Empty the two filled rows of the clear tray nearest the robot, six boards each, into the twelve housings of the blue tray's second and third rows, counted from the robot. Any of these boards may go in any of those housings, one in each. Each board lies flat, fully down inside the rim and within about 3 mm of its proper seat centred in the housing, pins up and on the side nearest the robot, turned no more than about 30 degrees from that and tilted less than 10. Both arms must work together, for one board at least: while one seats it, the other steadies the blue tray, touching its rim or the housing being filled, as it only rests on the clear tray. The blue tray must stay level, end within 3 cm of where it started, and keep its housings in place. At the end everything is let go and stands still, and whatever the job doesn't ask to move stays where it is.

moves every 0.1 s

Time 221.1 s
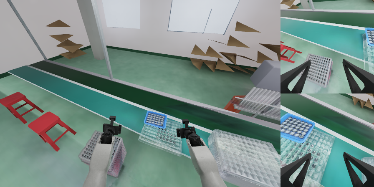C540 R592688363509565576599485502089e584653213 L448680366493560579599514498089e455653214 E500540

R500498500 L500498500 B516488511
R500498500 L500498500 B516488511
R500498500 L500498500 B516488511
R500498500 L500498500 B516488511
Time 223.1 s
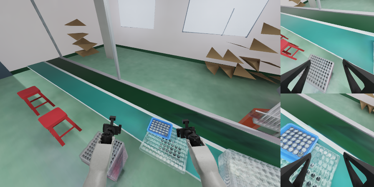C540 R587691360509565576599485501089e579655210 L444683364493560579599514498089e450655212 E500540

R500498500 L500498500 B517488511
R500498500 L500498500 B517488511
R500498500 L500498500 B517488511
R500498500 L500498500 B517489511
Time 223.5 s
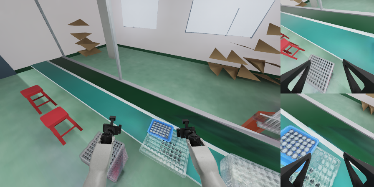C541 R586692360509565576599485501089e577656210 L443684365494560579599514497089e448656213 E500540

R500498500 L500498500 B517489511
R500498500 L500498500 B517489512
R500498500 L500498500 B518489512
R500498500 L500498500 B518489512
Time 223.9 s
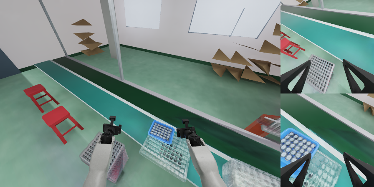C540 R587692357509565576599485501089e578657207 L444684362494560579599514497089e450657210 E500540

L500498500 B518490511
L500498500 B518490511
R500498500 L500498500 B518490511
R500498500 L500498500 B518489511
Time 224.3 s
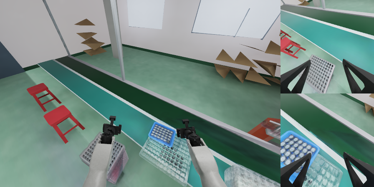C540 R588686362509565576599485501089e579650212 L445678366494560579599514497089e451650214 E500540

L500498500 B518489512
R501498501 L500498501 B518489512
R500498500 L500498500 B518489512
B517489511
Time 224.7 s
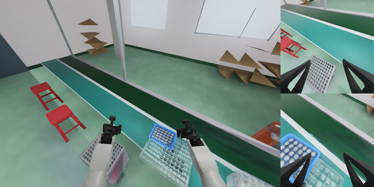C541 R588694359509565576599485501089e579659209 L444686364494560579599514497089e450659212 E500540

B517489511
R500498501 L500498501 B517489511
R500498501 L500498501 B514492508
L500498500 B510495504
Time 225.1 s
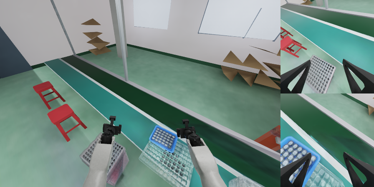C540 R584691360509565576599485501089e576656211 L441683365494560579599514497089e447656213 E500540

B506497502
hold
hold
R500498500
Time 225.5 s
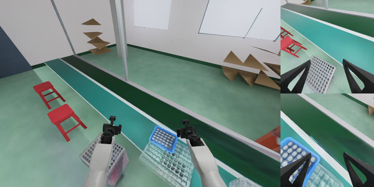C540 R587690360510565576599485500089e576655211 L443682367495560579599514496089e448655214 E496543

L500498500 E312615
R500498500 E312615
R500498500 L500498500 E348571
R500498500 L500498500 E421514
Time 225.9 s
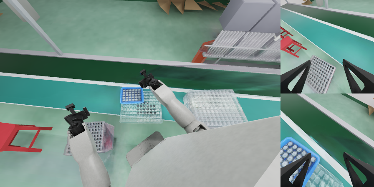C564 R507685377465565568582485556089e583650248 L385677301450560562584514553089e475649178 E466563

R500498500 E479499
L500498500
R500498500 L500498500
R501498497500492498500 L504499502500502499500
R501497495501485496500 L508499504500504499500
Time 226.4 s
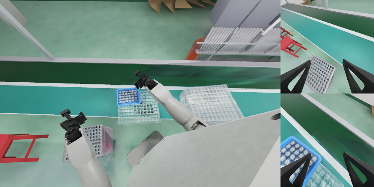C564 R495681377456565561572486567089e586645258 L382673294447561559580514558089e480645178 E462563

R508496498502482493500 L512500506500504499500
R511496498502482493500 L514499508500504499500
R511496496503483493500 L519499512500504498500
R510496494503483494500 L522500514500504498500
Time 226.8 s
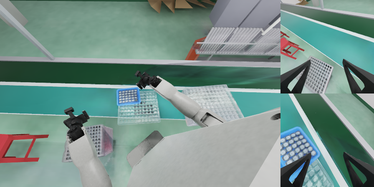C564 R498679375447568551552479583089e601640269 L388673298451561562583513554089e480645177 E462563

R507497489502482494500 L522500514500504499500
R507497488501482494500 L522499514500504499500
R508494490502482494500 L521498515501504499500
R508492492503482494500 L520497516501504499500
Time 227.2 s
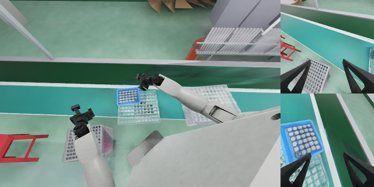C564 R499680369441572536527476593089e614634279 L396674304455562565586511549089e482645178 E462563

R508493491503482494500 L521499515500504499500
R507494489502482494500 L521502514500504498500
R507493490502482495500 L522502513500504498500
R506493491502482495500 L521500514500504499500
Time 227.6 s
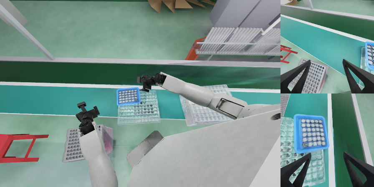C564 R501679363439576521500474597089e623626288 L405675309460562567589509544089e483645179 E462563

R507494491502482494500 L521500515500504499500
R506493490502482494500 L521500515500504498500
R506492491502482495500 L521500514500504498500
R505493491502482495500 L521500514500504499500
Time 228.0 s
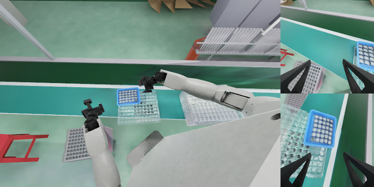C564 R503679357441580507477474594089e627620296 L412675314465563569591508540089e484646181 E462563

R505494490502483495500 L521501514500504499500
R505493490502483495500 L521501514500504499500
R505493489502482495460 L521500514500504499460
R505493490502482495460 L521499514500504499460
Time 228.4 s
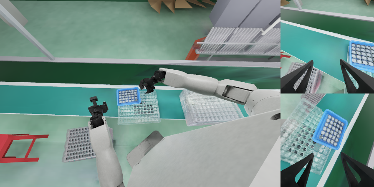C564 R505678350448585492449476583065e628613304 L422676320470563571594507534065e486646183 E462563

R504493491502482495460 L521499515500504498460
R503493490502482495461 L520500515500504498478
R503495491502483495476 L520500515500504499493
R504498491502483495492 L521499515500504499500
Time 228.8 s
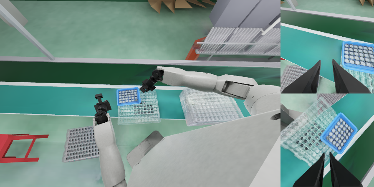C564 R507678344458589480428480566013e627610310 L430677325475564573596505529032e487646186 E462563

R502501492501482496500 L522500515500504499500
R500503491501482496500 L521501515500504499500
R499504496502483496500 L520504514500504499500
R497504497501483496500 L519507512500504499500
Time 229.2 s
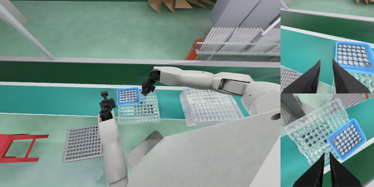C564 R509680340470591472412485545013e623610314 L439679330480565573597503524032e488646188 E462563

R496505497501482496500 L517509511501504499500
R495504499501483496500 L515510509501504499500
R495501501501490498500 L508506506
R495500502501491498500 L505505504500502499500
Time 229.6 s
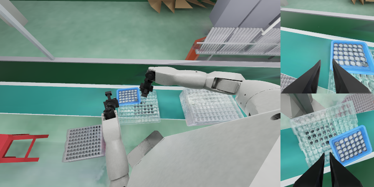C564 R508683339482593468404490526013e616611316 L444684333484565575598502519032e488645190 E462563

R499502500501488496500 L505505504500503499500
R499503500501489497500 L505505504500503499500
R495500500500490498500 L505504503
R497501500500489497500 L504503503500503500500
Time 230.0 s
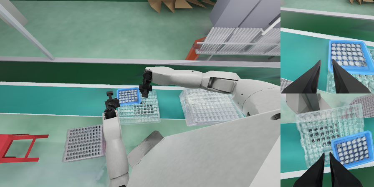C564 R508685338492594466401495510013e612612318 L446686335487565575599501516032e487645190 E462563

R497501502501488497500 L505504503500503499500e490498500
R496499501501493499500 L503502502
R497499501501490498500 L499501501500502500500
R499501500501485496500e485492513 L501502502500503500500
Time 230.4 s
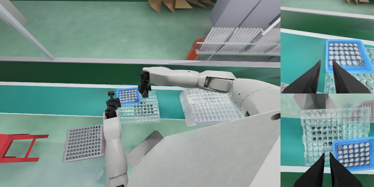C564 R508686338499594466400498498013e608613319 L448687335491565575599499513032e485645190 E462563

R497500501501490497500e488492512 L499501501
R494494504
R496492506 L501498501
R500497501 L501498501
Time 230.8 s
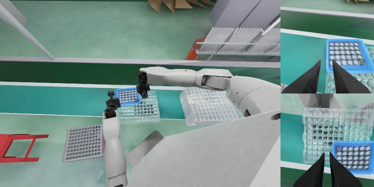C564 R507686338504594467401501489013e605611322 L448688336491565575599499512032e484645190 E462563

L501498501
L500498501
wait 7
L500498500
Re500487510
Re500476520
R500495506e500470525 L500498500
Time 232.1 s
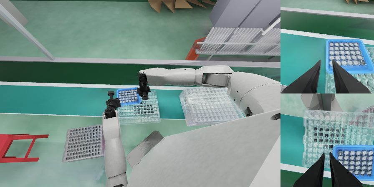C564 R508688335507594465401502487013e605607326 L448688336492565576599499512032e484645190 E462563

R498493509e498468526
R497493507e496466526
R499496504e496467524 L500498500
R505500500 L500498500
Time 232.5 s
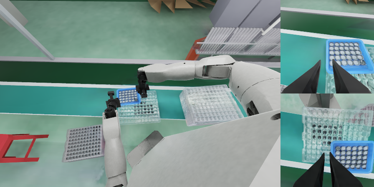C564 R506685339504594467401500487013e604599333 L448688336492565576599499511032e484645190 E462563

R504500501
R505503497
R504502497
hold
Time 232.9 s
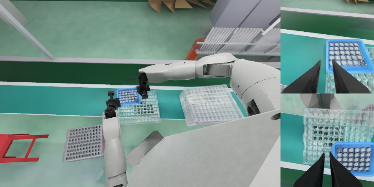C564 R508687337506594466401501487013e604597335 L448688336492565576599499511032e484645190 E462563

R500497502 L500498500
R500497501
L500498500
hold
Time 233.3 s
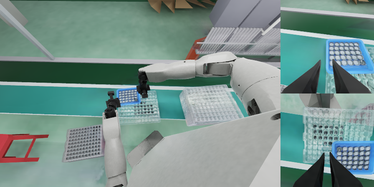C564 R507686338505594467401501488013e604596335 L448688336492565576599499511032e484645190 E462563

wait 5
R506503492 L500507499
R513508484499499500500 L500515497500499500500
R521512479 L499521497
R527517474500500499500 L499520500
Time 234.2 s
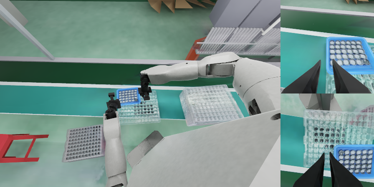C564 R511689333504594466401500488013e608596334 L447694335492565576599499511032e484645191 E462563

R523514479 L498515501500499500500
R522512479500501499500 L499510502
R522513478 L500507504500498500500
R520511480499501500500 L500504505
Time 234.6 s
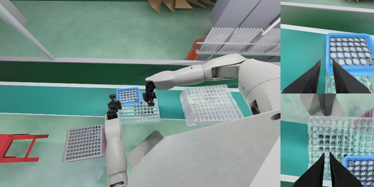C564 R520695325504594466400500490013e614596331 L448700335491565575599499512032e485645192 E462563

R520514480 L500501504
R518515481500501500500 L499498502
R517514480 L499497501
R512514484500501499500 L499497500
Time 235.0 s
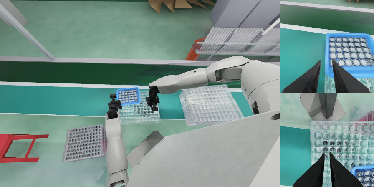C564 R526701318503594466400500492014e618596329 L448701336491565575599499513032e485645193 E462563

R506512490 L499497501
R503511492 L499498500
R502509494500501500500 L499498500
R500505496 L500497501
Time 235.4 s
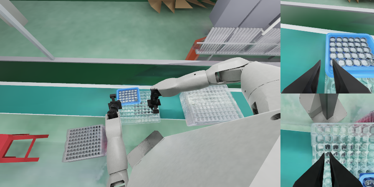C564 R528705315503594466400501493014e619597327 L448700336491565575599499513032e485645193 E462563

R499504496 L500498500
R498505496 L500498500e494498498
R498506496 Le494498498
R499505496 L499497501
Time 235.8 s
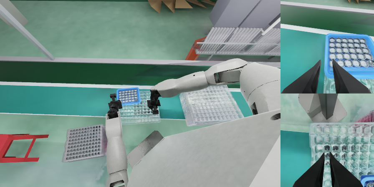C564 R528707315502594466400500494014e619598327 L448700337491565575599498513032e484645193 E462563

R499504497 L498498500
R499504497
R499503497
R499501497
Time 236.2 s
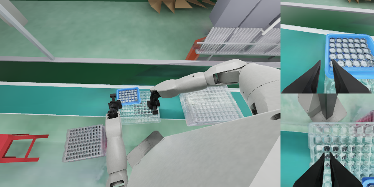C564 R528708314502594466400500494014e618599326 L448700337491565575599499513032e484645193 E462563

R500500498
hold
hold
R499498499
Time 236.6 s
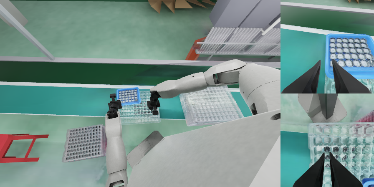C564 R528709314502594466400500494014e618600326 L448700337491565575599499513032e484645193 E462563

R499498500
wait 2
R500498500
R500498500
R500498500 L501498500
R500498500
R501501499 L500503503
R501503498 L500508505
R501504498 L500509506
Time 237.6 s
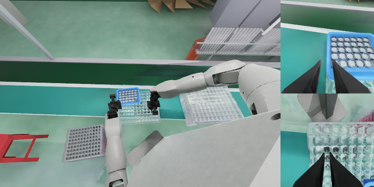C564 R528710314502594466400500494014e618600326 L447702337490565575599499513032e483645193 E462563

R501503498499499500500 L500505506500501500500
R500501498 L501500505
R500501499 L501501504
R499501499 L501503503
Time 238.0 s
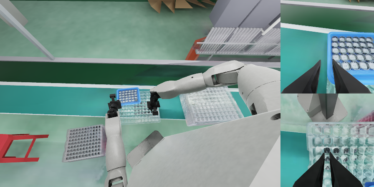C564 R528711314503594466400500493014e617601326 L446705338490565575599500513032e482645195 E462563

R500501498 L502506502
R500500497 L503503502
R500499498 L503500502
L502500502
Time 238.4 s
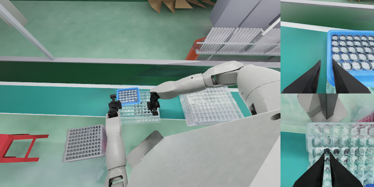C564 R528712313503594466400500493014e617601326 L446707338490565575599499513032e482645196 E462563

L502499502
L501498501e496498499
L502497501e496498499
L501497501
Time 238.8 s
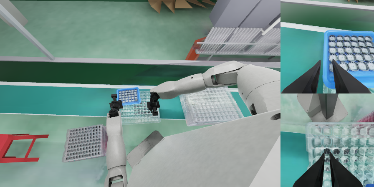C564 R528712313503594466400500493014e617601326 L449707339492565575599498512032e482645196 E462563

L498498500
L498498500
L499498500
L500498500
hold
L500498500
L500498500
L500498500
L500497500
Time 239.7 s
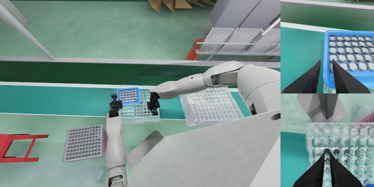C564 R528712313503594466400500493014e617601326 L448707339492565575599499512032e482645196 E462563

R501500499 L500498500500501500475
R501502498 L500498500500500500475
R501503497 L500498500501500500488
R501503497 L502498501
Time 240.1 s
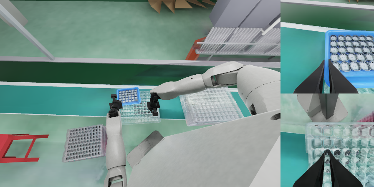C564 R528713312503594466400500493014e617602325 L448707339492565575599499512011e481645196 E462563

R500503497 L501498501
R500503498 L501498500
R500503498 L501498500
R500502499 L501498500
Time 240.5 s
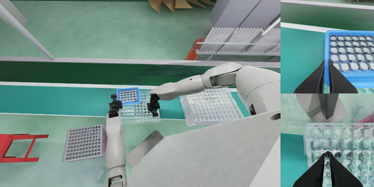C564 R528715312503594466400500493014e616602325 L448707339492565576599499512011e481645196 E462563

L500498501
R500499500 L500498500
R500499500500500500486 L500498500
R500499500500500500486 L500498500
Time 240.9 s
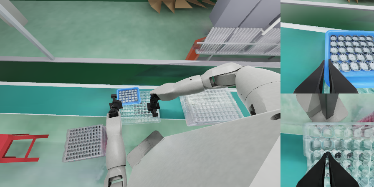C564 R528716312503594466400500493008e616603325 L448707339492565576599499512011e481645196 E462563

R500499499500500500494
R500499500500500500494 L500498500
R500498500500500500494
R499497501 L500498500
R497496503
R497495504 L500498500
R497495505 L500498500
R498491505 L500498500
